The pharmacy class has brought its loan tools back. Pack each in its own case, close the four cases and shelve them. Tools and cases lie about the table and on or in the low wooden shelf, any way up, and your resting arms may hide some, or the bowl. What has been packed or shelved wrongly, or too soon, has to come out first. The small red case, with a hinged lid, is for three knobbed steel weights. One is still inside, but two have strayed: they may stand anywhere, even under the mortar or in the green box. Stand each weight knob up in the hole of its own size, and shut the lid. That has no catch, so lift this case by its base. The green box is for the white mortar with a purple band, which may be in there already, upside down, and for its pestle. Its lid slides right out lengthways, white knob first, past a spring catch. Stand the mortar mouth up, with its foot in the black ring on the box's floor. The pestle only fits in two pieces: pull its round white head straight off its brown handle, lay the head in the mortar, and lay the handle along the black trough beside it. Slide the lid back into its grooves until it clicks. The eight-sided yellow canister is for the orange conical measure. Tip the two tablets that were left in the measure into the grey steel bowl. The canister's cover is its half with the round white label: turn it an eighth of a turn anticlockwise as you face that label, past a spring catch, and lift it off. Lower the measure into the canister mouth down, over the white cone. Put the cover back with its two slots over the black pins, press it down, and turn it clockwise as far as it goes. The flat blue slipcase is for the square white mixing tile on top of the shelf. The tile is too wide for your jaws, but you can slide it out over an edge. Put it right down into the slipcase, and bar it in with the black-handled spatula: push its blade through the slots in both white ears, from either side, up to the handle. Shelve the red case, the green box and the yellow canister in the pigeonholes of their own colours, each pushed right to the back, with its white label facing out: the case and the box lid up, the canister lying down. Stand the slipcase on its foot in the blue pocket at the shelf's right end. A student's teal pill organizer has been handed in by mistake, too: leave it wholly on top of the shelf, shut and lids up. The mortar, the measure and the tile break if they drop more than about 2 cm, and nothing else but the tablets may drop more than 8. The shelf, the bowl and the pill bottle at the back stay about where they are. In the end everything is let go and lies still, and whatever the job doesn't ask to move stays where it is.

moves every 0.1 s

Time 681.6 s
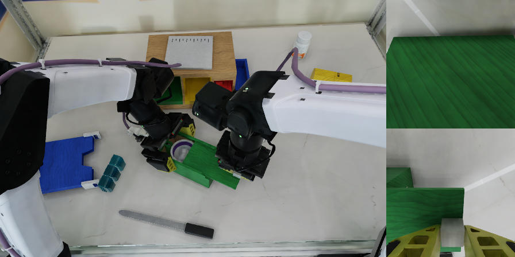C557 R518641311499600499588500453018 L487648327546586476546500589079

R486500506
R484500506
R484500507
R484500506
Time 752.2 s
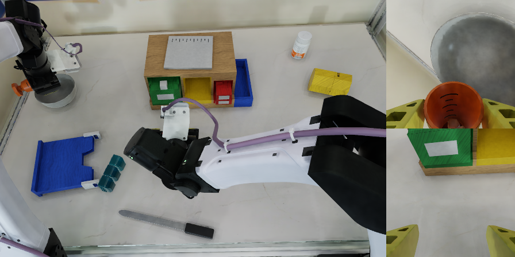C557 R481640339485553584598517507058 L390633380459585533542550424046

R496465475521501536500 L491502494485496526490
R496463474519502537500 L491499494485496527490
R497460472518502539500 L491495493484496527490
R499459471516503540500 L492492493484496527490
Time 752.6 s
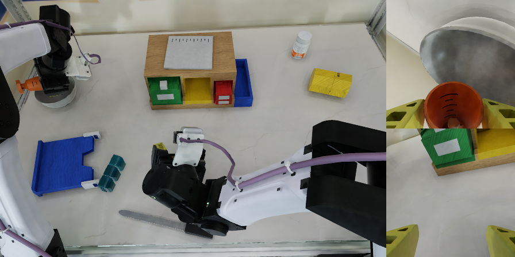C557 R482640331476537590594533512058 L391636381442578525532549419046

R502460470514503541500 L492491492484496525490
R504464469512503541500 L493491490485497524490
R505470473510503537500 L492491489487497520490
R505479476507502533500 L492491489489497517490
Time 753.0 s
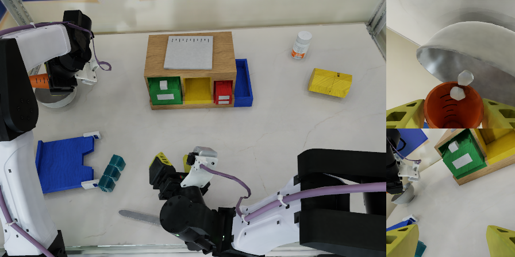C557 R482633320468515594579559517058 L392637382426565517521546414046

R503488490504501523500 L492490491490497514490
R501492502502501516500 L493490493491497512490
R499492510502500512500 L493491492493498510490
R497494512501500509500 L494492491494498507490
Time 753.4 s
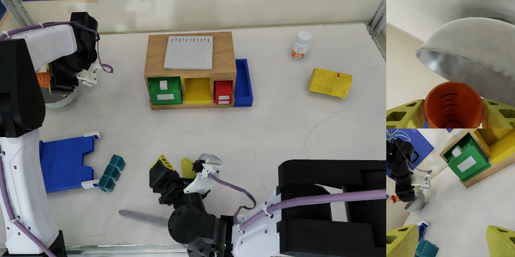C557 R482632319468509594572567518058 L392636382422561514519545413046

R497495511501499507500 L494492490494498506490
R495493506501498506500 L494493490494498505490
R495494501501497506500 L499494490501496499490
R494495500500496505500 L505494492508495492490
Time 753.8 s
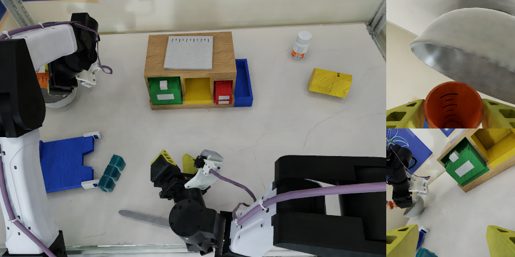C557 R483632321470508595570569516058 L392636381420559513519544412046

R495495500500496504500 L513492492514494486490
R495495500500496504500 L519488490518493481490
R496495500500497504500 L528479488521492479490
R497496500500498503500 L535474488522491478490
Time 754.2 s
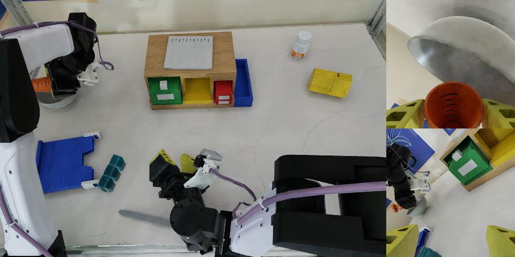C557 R482631321468507594568571518058 L396635378427567515530551419046

R499498500 L544477486520491477490
L549484482517491475490
L539491482512492479490
L539492480510491480490
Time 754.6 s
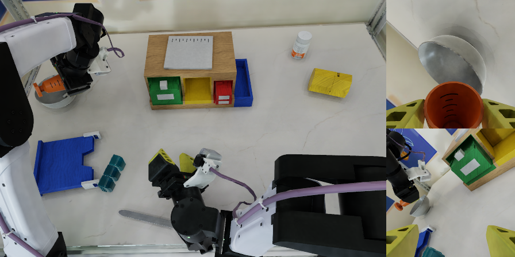C557 R482631321467507594567572519058 L408631376439576522543556429046

L541491479510490480490
L542490478510490480490
L546489477509490479490
L546488476509490479490
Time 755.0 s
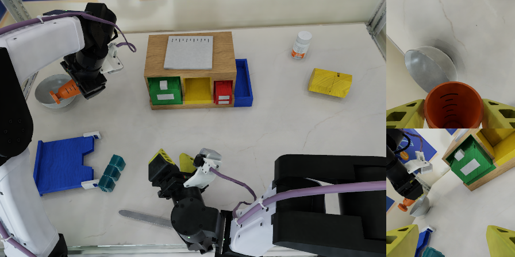C557 R482631321467507594567572519058 L420630372448582525556554437046

L546489475508489478490
L548491474507489478490
L549491474506488478490
L549491474505488478490
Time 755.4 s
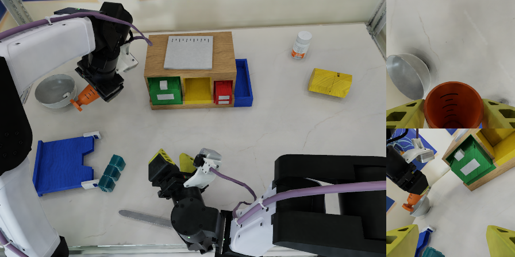C557 R482631321467507594567572519058 L434629367459587527568548445046

L535492478503490482490
L534492477502490482490
L537492476502489481490
L544491474502489479490
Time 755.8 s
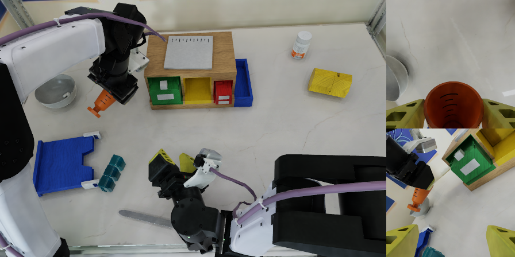C557 R482631321467507594567572519058 L444629363468591527577541451046

L536490477501492483490
L536490477500491482490
L537491476499489481490
L540490476499488480490
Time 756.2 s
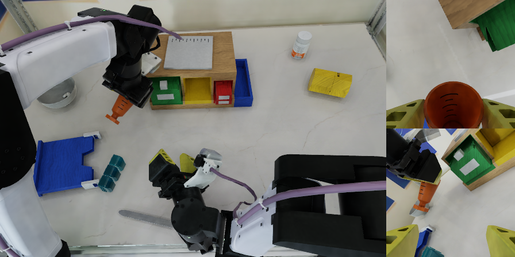C557 R482631321467507594567572519058 L454630359477594525584532457046

L547488474499488477490
L546487475498487476490
L540485478498488477490
L535486480497488478490
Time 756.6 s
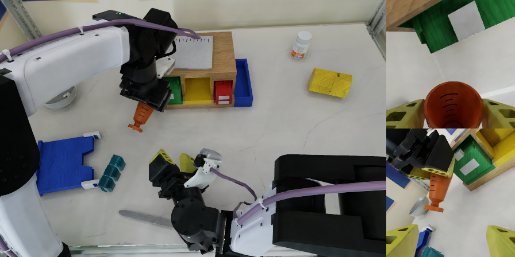C557 R482631321467507594567572519058 L466630354490597523592518464046

L531485482496489480490
L528485484496490481490
L525484485497492483490
L521483488498493485490
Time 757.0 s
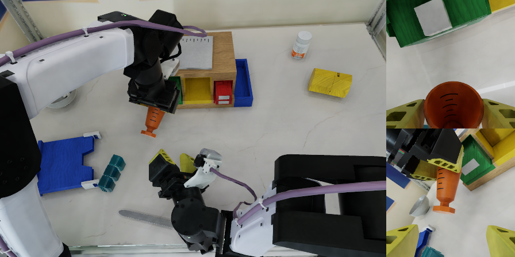C557 R482631321467507594567572519058 L472631351498598519595507471046

L519483489498494485490
L518482490497494484490
L519482490496493483490
L517482491497494485490
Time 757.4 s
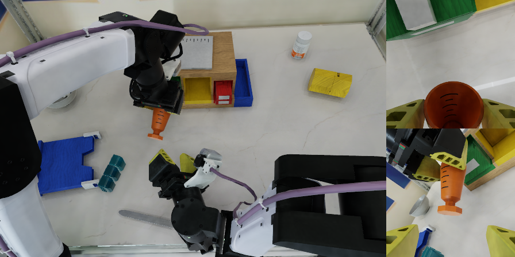C557 R482631321467507594567572519058 L475631349504599515597500476046

L515481493498494485490
L514481493498495485490
L513481494498495485490
L513481494498495486490
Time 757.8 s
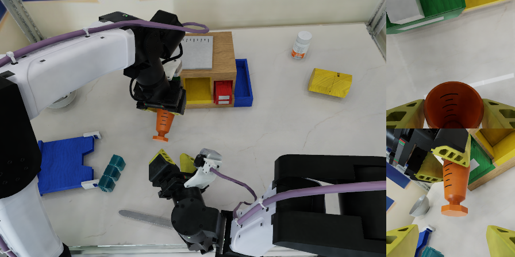C557 R482631321467507594567572519058 L477631348509599513598494479046

L511481495499496487490
L509481496500497489490
L508481497500497490490
L507481498501497491490
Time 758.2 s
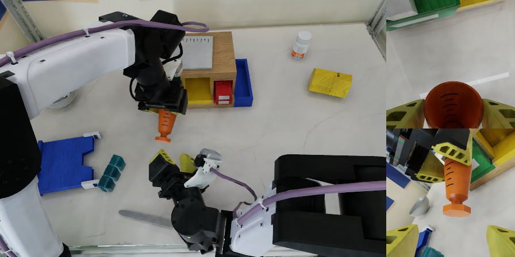C557 R482631321467507594567572519058 L478631348511599511598491480046

L506481498501497491490
L506481498501498491490
L505483498501498492490
L503489499500499494490
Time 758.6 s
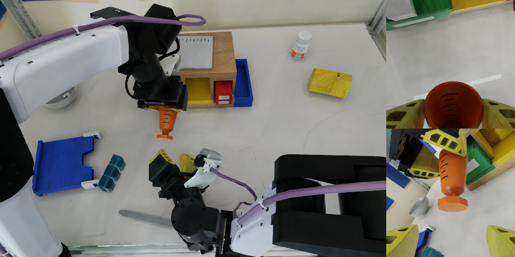C557 R482631321467507594567572519058 L480627347517598513597485482046

L502496499499499497490
hold
hold
hold
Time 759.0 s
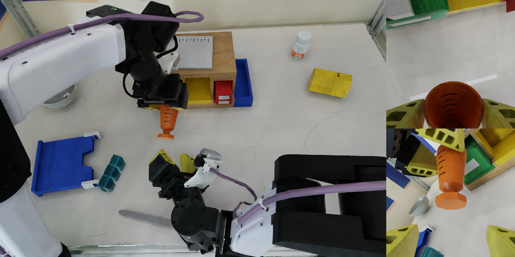C557 R482631321467507594568571518058 L480626347519597513597483483046

hold
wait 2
L499502500
L499502500
L499503500
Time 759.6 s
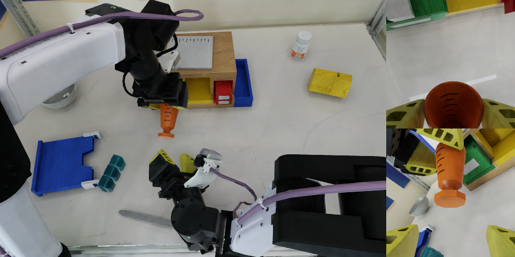C557 R482631321467507594568571518058 L480626347520597513597483483046

L499504500
L499504500
L499504500
R497501508500500498500 L499504500
R495503516500500495500 L499504500
R493503521500500496500 L500503500
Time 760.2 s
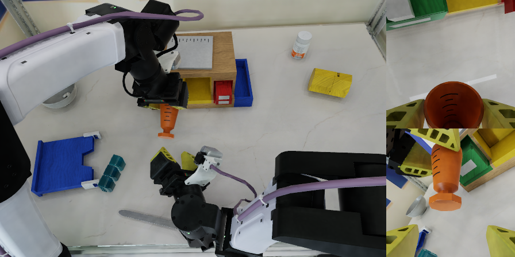C557 R482632324468508594569570517058 L480626347519597513597483483046

R489500521 L500503500
R488500515 L500502500
R488502512501498498500
R489504510501498498500
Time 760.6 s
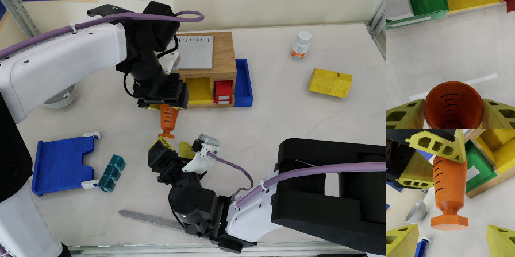C557 R481630329468508595568571517058 L480626347519597512597483483046

R490505510
R491507508
R491508507501499497500
R491508508501499498500
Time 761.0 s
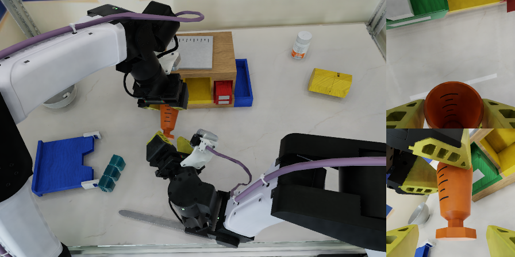C557 R480629331468507594567572518058 L480626347519597512597483483046

R491508509
R492509508501500498500
R493509505
R493510503
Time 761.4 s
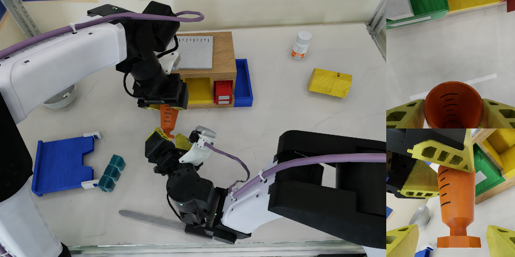C557 R479628333468506595566573518058 L480626347519597512597483483046

R494510502
R494509502
R494509502
R496508502
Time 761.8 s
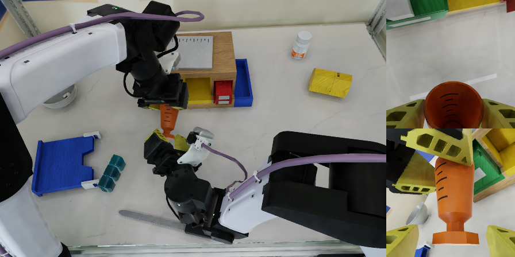C557 R478630333468507594568571518058 L480626347519597512597483483046

R498503501
hold
R499496501
R499496500
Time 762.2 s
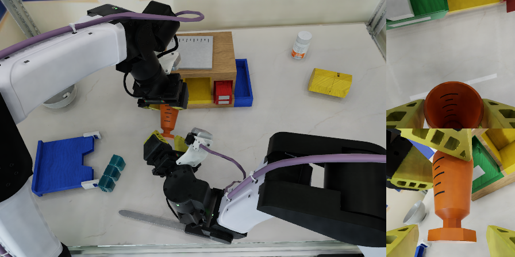C557 R478631333468507594569570518058 L480626347519597512597483483046

R500497500
hold
hold
hold
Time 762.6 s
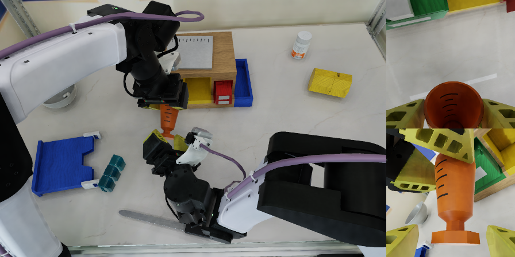C557 R478630333468506594568571519058 L480626347519597512597483483046

hold
hold
R500501500500500500460
R500501500500500500460
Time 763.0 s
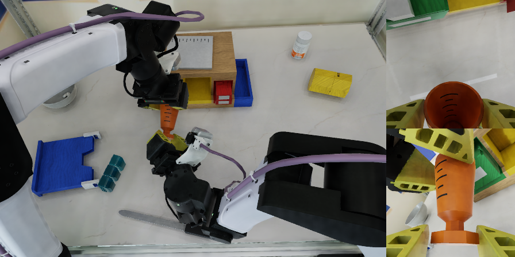C557 R478630333468506594568571519039 L480626347519597512597483483046

R501501500500500500461
R500500500500500500465
R500500499500500500465
R500500500500500500465
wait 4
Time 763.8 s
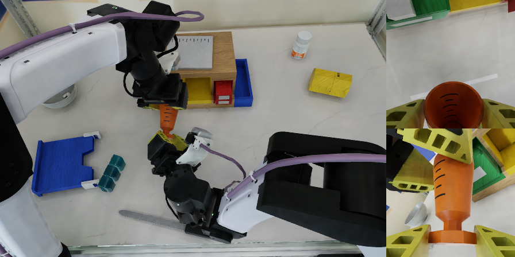C557 R478631333468506594568571519036 L480626347518598512597484483046

L500500500501500499520
L500501500501500499520
L500501499500500500518
hold
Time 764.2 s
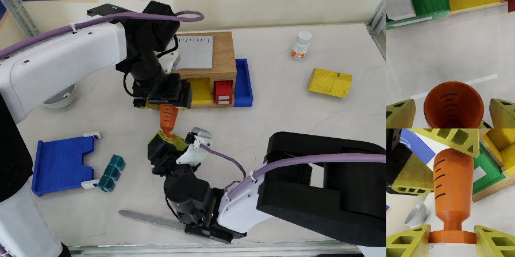C557 R478631333468506594568571519036 L480626347518598512597484483064

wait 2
L497494497500502500500
L496488495500504501500
R507497494494504502490 L494478493500504501500
R514493489488509504490 L493468493500504500500
R528494490483513501490 L494461495501501499500
R541490492480516498490 L493459496502499498500
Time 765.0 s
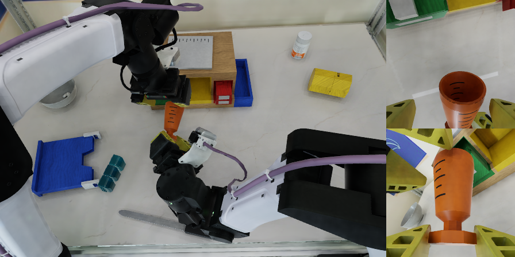C557 R480631333472514595567573510036 L480622347518598511597484482064

R551495493479516496490 L493469495
R559504493479516494490 L492477494
R555509492482514494490 L492483495
R558509492483515495490 L494484497
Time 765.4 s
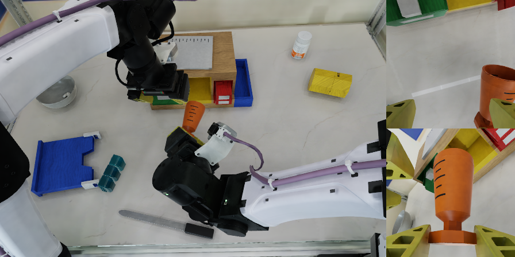C557 R490627330481531593566575488036 L479618346519598511597483482064

R560507491483514496490 L495484498
R558504490484513497490 L496484499
R560501489484513499490 L497485500
R562504487484513499490 L498489500
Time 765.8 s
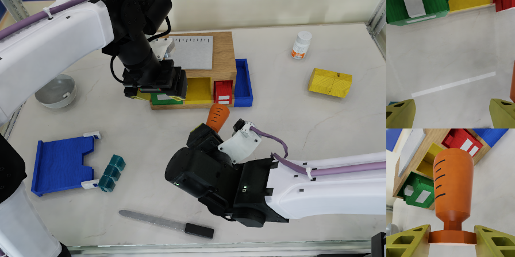C557 R504626329491546589561573468036 L478615346519597512597483483064

R561506486485512498490 L499495499
R563506485485512499490
R563505485485512500490 L500502500
R561505485485512500490 L500502500
